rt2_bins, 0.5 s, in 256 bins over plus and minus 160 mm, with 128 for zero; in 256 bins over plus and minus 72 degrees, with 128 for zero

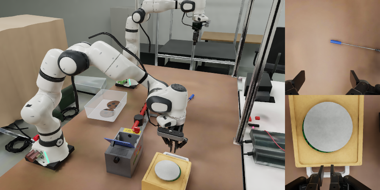R 634 -374 146, -1 0 -100, -100 4 1, 19. L 584 517 483, 1 0 -100, -2 -100 -1, 90. Camera 767 -1175 890, -31 83 -47, 94 35 0

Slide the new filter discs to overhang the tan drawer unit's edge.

0 128 129 86 128 128 128 255 128 128 128 128 128 128 0
